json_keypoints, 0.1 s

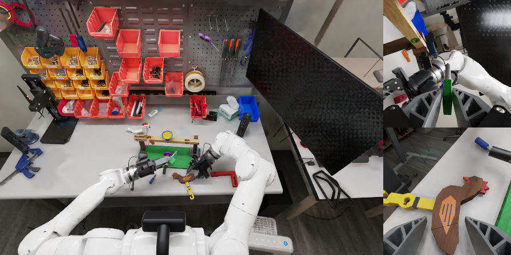R 387 -87 21, -36 62 -70, 86 50 0, 47. L 388 18 198, 37 -93 9, -33 -4 94, 10. Camera -81 -61 1046, 62 -2 -78, 0 -100 3
{"right": {"points": [430.9, -161.2, 104.9, 358.2, -103.8, 21.4, 416.3, -69.9, 21.2]}, "left": {"points": [344.1, 129.6, 187.1, 383.0, 17.8, 212.3, 392.9, 18.9, 184.0]}}

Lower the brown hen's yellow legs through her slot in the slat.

{"right": {"points": [430.0, -161.7, 98.5, 358.5, -104.2, 14.7, 413.9, -71.6, 14.6]}, "left": {"points": [344.1, 129.6, 186.9, 384.6, 18.0, 207.4, 391.2, 18.8, 188.5]}}
